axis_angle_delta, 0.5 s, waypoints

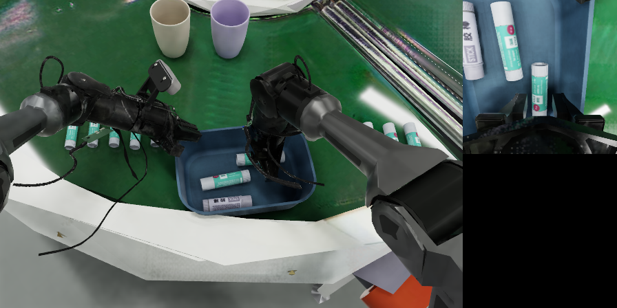R 371 -99 57, 10 1 -99, 99 9 10, 30. L 402 24 67, 10 -79 -61, 87 37 -33, 3. Camera 3 2 730, 47 -7 -88, -3 -100 6

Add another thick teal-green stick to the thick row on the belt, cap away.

right position: -0.1 -0.1 -2.3; rotation: 0.13 0.34 -0.93 0.2; gripper: 2.9
left position: 0.0 0.0 0.0; rotation: -0.29 0.25 0.92 0.1; gripper: 0.0
